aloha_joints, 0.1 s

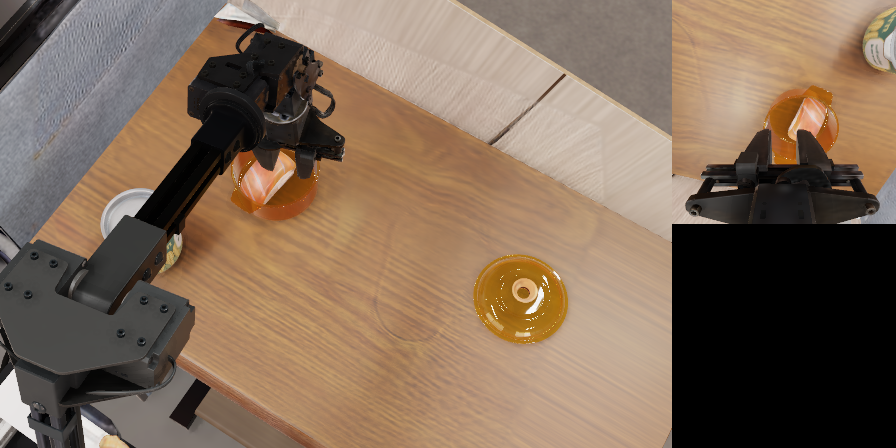R joints 13 19 0 0 68 -7, 362 87 87, 2 -1 -100, -34 94 -1, 21. Camera 65 -177 845, 33 23 -92, 58 -81 0
[0.224, 0.327, 0.004, -0.005, 1.193, -0.128, 0.41]

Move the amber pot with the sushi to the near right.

[0.167, 0.407, -0.038, 0.000, 1.179, -0.148, 0.43]
